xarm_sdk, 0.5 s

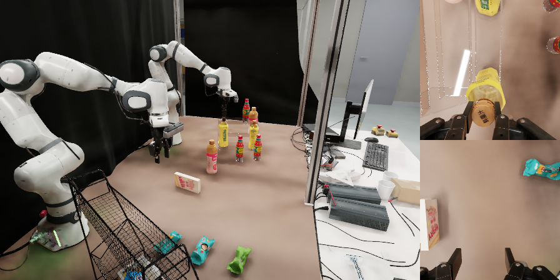R 304 -237 271, 0 -1 -100, -25 -97 1, 60. L 408 522 228, 1 0 -100, 28 -96 1, 31. Camera 810 -1182 805, -26 88 -39, 96 28 0
right.set_servo_cartesian([303.6, -236.9, 271.1, 179.6, 0.1, -14.2])
right.set_gripper_position(581)
left.set_servo_cartesian([408.3, 521.8, 228.3, 179.6, -0.3, 16.1])
left.set_gripper_position(295)

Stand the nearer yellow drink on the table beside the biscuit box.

right.set_servo_cartesian([303.5, -237.0, 271.1, 179.6, 0.2, -14.2])
right.set_gripper_position(582)
left.set_servo_cartesian([407.0, 519.5, 268.3, 179.7, -0.4, 16.1])
left.set_gripper_position(0)
